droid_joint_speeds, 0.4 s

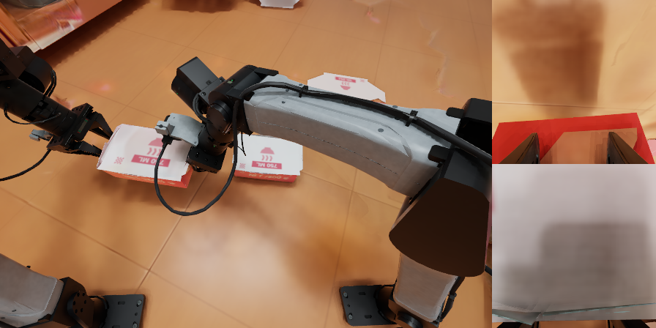R joints 49 121 106 -52 -12 -25, 300 94 129, 10 43 -90, 98 -22 0, 43. L joints 12 108 92 -81 26 -63, 333 308 139, -3 -45 -89, 98 -20 7, 44. Camera 48 1 545, 50 -3 -87, -3 -100 1

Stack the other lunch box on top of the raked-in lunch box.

[-0.47, -0.35, -0.44, -0.08, -0.24, -0.55, 0.55, -0.59, -0.05, -0.03, 0.36, 0.02, -0.78, 0.55]
